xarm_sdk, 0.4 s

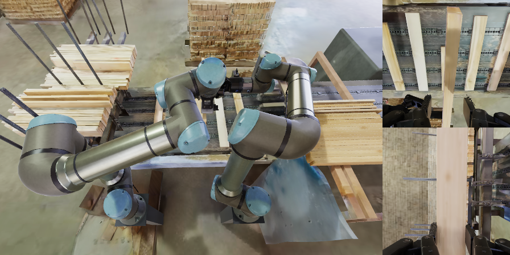R 504 -102 429, 4 100 0, 0 0 -100, 38. L 383 -88 475, 50 -1 -87, 3 100 0, 45. Camera -119 -33 1041, 53 1 -85, -2 -100 -2
right.set_servo_cartesian([503.6, -102.5, 428.6, -90.0, -0.1, -2.0])
right.set_gripper_position(364)
left.set_servo_cartesian([383.1, -88.1, 475.1, 179.7, 29.9, 178.3])
left.set_gripper_position(432)

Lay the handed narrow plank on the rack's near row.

right.set_servo_cartesian([503.2, -101.2, 428.5, -90.1, -0.2, -2.1])
right.set_gripper_position(2)
left.set_servo_cartesian([385.8, -87.6, 469.3, 179.6, 29.8, 178.2])
left.set_gripper_position(429)
